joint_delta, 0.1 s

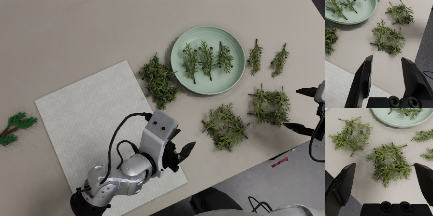R joints 26 -68 -27 12 40 9 73, 213 -319 103, 60 55 -58, 68 -74 -1, 82. L joints -42 32 -25 -29 -98 71 29, 233 -55 132, 26 -79 -55, -87 -44 22, 39. Camera 89 54 926, 27 -11 -96, -36 -93 0

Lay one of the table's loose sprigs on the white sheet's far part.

L445405408576534495552499
